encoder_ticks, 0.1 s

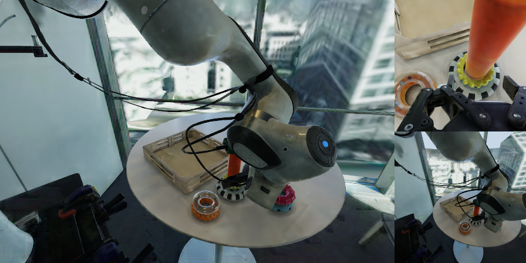R joints -16 43 -13 -102 58 119 41, 594 -164 63, 20 61 -77, 95 -32 0, 80. Camera 207 -444 489, 55 69 -47, 78 -62 0
1863,2532,1899,883,2710,3405,2518,80

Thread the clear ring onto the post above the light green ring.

1874,2450,1851,805,2646,3416,2522,81
